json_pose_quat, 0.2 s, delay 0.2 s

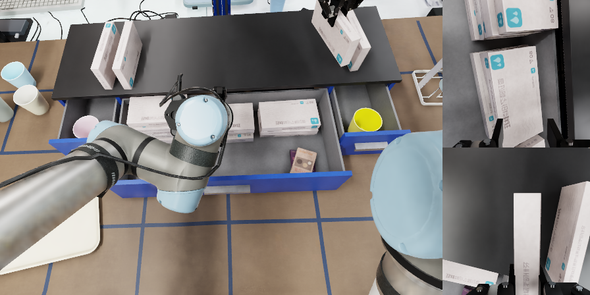R 737 -286 296, 2 -5 -100, 30 -95 5, 22. L 555 3 172, 52 -6 -85, 84 -11 53, 46. Camera 177 -20 808, 41 4 -91, -2 -100 -5
{"right": {"position": [0.737, -0.286, 0.296], "rotation": [0.026, 0.988, 0.151, 0.004], "gripper": 0.022}, "left": {"position": [0.555, 0.003, 0.172], "rotation": [0.205, 0.723, 0.634, 0.183], "gripper": 0.046}}

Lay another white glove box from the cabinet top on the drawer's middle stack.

{"right": {"position": [0.655, -0.243, 0.355], "rotation": [0.088, 0.951, 0.294, 0.026], "gripper": 0.010}, "left": {"position": [0.602, 0.067, 0.238], "rotation": [0.185, 0.822, 0.525, 0.119], "gripper": 0.045}}
